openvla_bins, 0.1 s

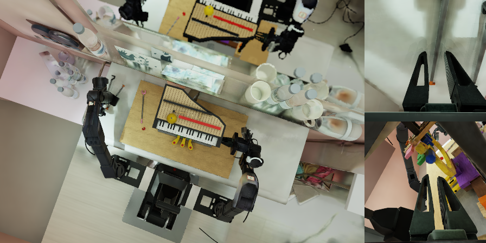R 172 82 1052, -96 -29 2, 21 -64 74, 8. L -387 -136 1283, 8 -9 99, -85 -52 2, 19. Camera 1296, 0 -6 -100

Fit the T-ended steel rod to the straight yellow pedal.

128 128 128 128 128 128 19 128 128 130 128 128 128 45
